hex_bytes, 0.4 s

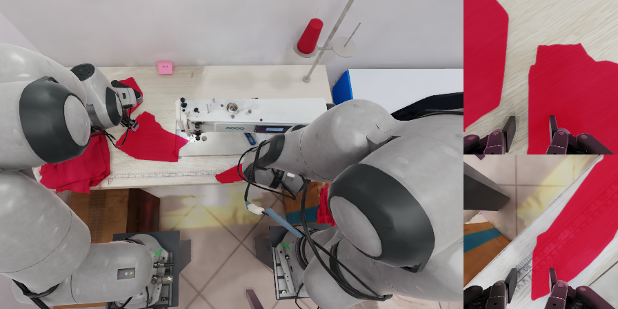R 206 903 238, -2 100 1, -75 -2 66, 43. L -376 905 406, 0 100 0, 88 0 -48, 45. Camera 919, 4 95 31, 100 -5 0

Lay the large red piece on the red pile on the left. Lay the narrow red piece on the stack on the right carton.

80780A7767BE80081282D7FD80777680080080081F
